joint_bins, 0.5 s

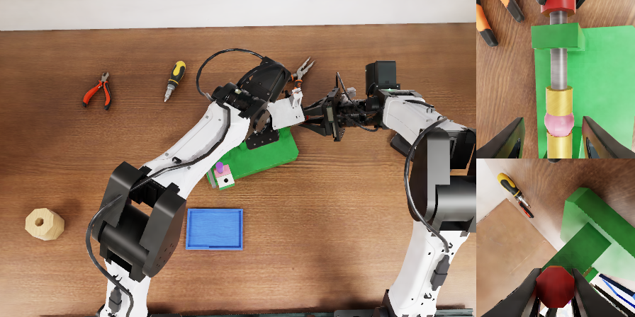R joints -1 126 81 -28 -63 59, 443 -112 83, 17 88 -44, -68 -22 -70, 22. L joints -34 121 97 -44 -2 41, 415 -20 102, 33 -18 -93, -92 -29 -27, 42. Camera 39 34 883, 36 0 -93, -2 -100 -1

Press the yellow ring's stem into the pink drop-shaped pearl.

128 128 128 128 128 128 23 128 132 127 133 128 128 113
